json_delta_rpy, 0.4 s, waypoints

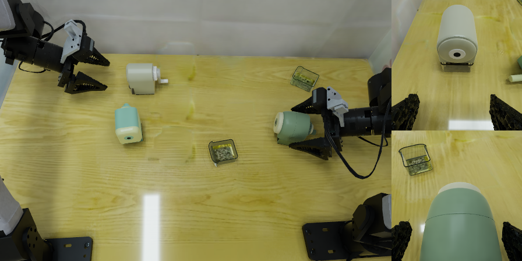R 237 -230 48, 22 82 -53, 96 -26 0, 93. L 399 213 52, 0 -83 -56, -100 0 -1, 73. Camera -40 31 590, 46 -6 -89, -6 -100 3

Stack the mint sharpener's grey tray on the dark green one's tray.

{"right": {"position": {"x": -1.8, "y": -18.3, "z": 63.0}, "rotation": {"roll": -3.0, "pitch": 3.2, "yaw": -1.7}, "grip": 1.00}, "left": {"position": {"x": -3.4, "y": -0.4, "z": 0.4}, "rotation": {"roll": -0.1, "pitch": 0.9, "yaw": -0.2}}}
